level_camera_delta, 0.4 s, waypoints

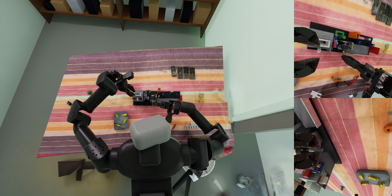R 38 1198 316, -68 68 28, -71 -71 2, 8. L -118 1059 368, 52 83 -17, 7 -24 -97, 29. Camera 1286, -1 96 30, 100 2 0

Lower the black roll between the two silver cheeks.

R501508500499499500492 L500500500500500500501
